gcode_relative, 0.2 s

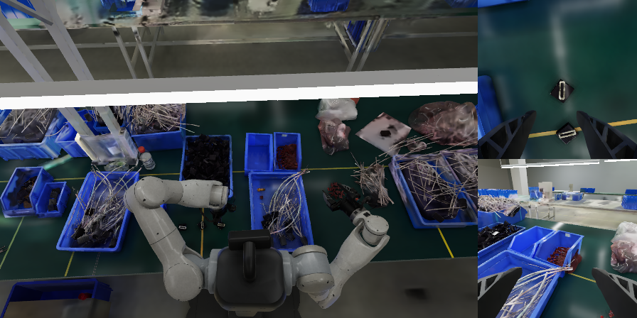R 359 -401 275, 88 37 -28, 39 -92 1, 82. L 321 119 114, 0 0 -100, -98 17 0, 48. Camera -157 36 1321, 56 -2 -83, -4 -100 -1

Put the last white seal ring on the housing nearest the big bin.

T2 G91 G1 X1.3 Y-0.1 Z2.0 A0.0 B0.0 C0.1 S48.3
